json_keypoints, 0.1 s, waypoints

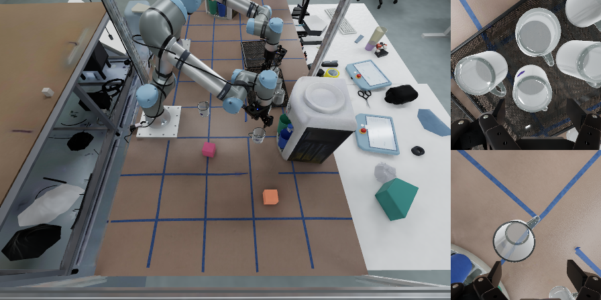R 603 -471 123, 0 0 -100, -67 74 0, 87. L 688 -44 114, 0 0 -100, -50 -87 0, 82. Camera 432 -1123 1004, -2 48 -88, 100 0 -2
{"right": {"points": [602.9, -471.4, 243.0, 638.7, -510.9, 122.9, 566.8, -431.5, 123.2]}, "left": {"points": [688.3, -45.0, 234.1, 662.7, -88.6, 114.0, 713.4, -0.4, 114.2]}}

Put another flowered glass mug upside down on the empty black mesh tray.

{"right": {"points": [607.3, -486.0, 239.0, 642.5, -525.2, 118.6, 571.0, -445.1, 119.5]}, "left": {"points": [688.6, -45.1, 252.1, 662.7, -88.9, 132.0, 713.4, -0.1, 132.2]}}
